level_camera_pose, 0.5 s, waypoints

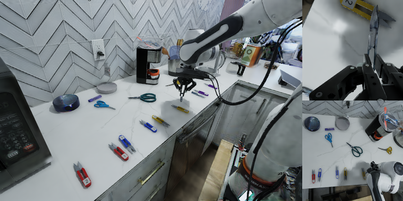R 204 416 745, -1 100 0, -98 -1 21, 14. Camera 478, 3 53 85, 100 -5 0
R551604436499600500402499521014

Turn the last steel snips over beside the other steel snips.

R550604436501600500404501472000
